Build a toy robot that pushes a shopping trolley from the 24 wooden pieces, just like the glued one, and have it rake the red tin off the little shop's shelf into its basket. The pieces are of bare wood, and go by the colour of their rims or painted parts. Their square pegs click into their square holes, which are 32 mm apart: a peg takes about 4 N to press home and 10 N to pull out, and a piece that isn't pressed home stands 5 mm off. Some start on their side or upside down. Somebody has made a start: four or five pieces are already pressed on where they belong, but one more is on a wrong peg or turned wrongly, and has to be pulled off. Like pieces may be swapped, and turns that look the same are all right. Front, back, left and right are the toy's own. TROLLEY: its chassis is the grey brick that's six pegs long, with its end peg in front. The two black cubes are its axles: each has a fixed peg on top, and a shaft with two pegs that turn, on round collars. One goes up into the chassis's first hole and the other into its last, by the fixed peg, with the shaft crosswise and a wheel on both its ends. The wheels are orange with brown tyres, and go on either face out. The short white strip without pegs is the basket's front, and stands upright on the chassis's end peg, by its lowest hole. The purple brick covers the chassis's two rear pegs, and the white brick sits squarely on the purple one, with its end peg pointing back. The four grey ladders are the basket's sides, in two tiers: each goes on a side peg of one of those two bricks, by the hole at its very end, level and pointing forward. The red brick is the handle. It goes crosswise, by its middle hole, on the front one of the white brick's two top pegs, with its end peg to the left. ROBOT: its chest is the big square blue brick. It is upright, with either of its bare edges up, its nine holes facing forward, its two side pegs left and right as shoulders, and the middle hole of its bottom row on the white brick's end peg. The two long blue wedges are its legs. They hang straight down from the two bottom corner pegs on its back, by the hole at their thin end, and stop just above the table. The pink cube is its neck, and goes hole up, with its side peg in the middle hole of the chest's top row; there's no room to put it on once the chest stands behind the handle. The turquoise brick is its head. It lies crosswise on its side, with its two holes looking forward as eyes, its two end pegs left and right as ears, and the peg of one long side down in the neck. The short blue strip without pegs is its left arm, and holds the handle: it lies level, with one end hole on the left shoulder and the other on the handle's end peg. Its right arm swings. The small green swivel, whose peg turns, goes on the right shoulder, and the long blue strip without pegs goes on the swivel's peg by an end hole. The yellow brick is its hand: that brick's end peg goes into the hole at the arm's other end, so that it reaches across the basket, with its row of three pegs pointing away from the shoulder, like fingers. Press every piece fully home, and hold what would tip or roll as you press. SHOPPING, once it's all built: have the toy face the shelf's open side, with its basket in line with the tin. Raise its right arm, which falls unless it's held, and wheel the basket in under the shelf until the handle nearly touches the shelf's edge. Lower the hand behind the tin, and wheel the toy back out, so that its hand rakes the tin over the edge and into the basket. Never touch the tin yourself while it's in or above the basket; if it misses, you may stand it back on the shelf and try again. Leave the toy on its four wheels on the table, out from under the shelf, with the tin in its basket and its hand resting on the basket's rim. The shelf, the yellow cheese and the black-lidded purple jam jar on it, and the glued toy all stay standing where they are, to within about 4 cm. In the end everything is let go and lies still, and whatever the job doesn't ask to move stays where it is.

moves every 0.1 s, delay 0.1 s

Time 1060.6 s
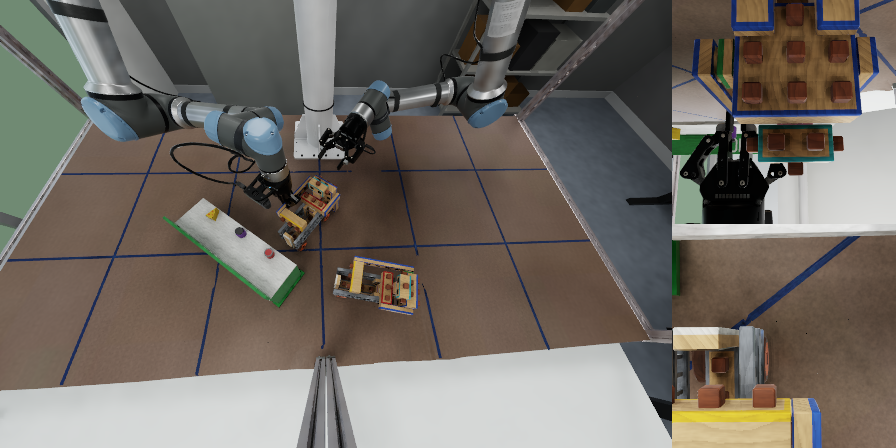C565 R464663344501600500417500556016 L500631362445526421582499443072

R500500500500500500484
R500500500500500500484
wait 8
R497493496495500504490
R495486492490500507490
R491480487485500510490
R489474482482500512490
R486472478481500513490
